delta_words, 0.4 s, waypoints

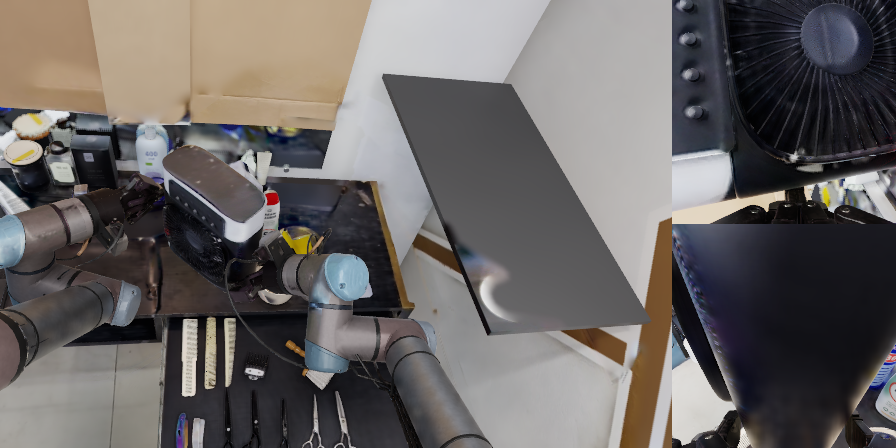R 5 895 562, -55 73 40, 59 0 80, 81. L -171 792 673, 67 21 71, -22 97 -7, 1. Camera 1121, 17 76 62, 98 -22 0

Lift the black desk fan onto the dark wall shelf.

R right 74 up 62 near 37 cw 9 close 40 L right 95 up 62 near 13 cw 9 close 1
